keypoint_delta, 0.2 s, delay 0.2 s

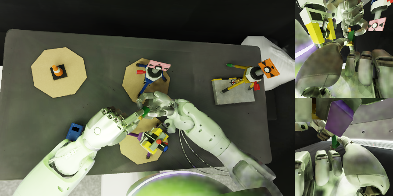R 111 614 61, -64 -62 -46, 74 -33 -58, 22, tips -49 -75 197, -47 -105 197, -29 -73 101, -9 -77 96, 11 -85 87. L 91 593 41, 80 41 43, 5 -77 64, 10, tips -40 87 191, -41 105 191, -23 80 98, -2 81 92, 15 86 84. Camera 857, 19 97 16, 98 -19 0

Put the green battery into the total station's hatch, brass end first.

R500500500508497495493503506t500500500i500500500 L499501501501490508500509492t498496502i499503501r500500500
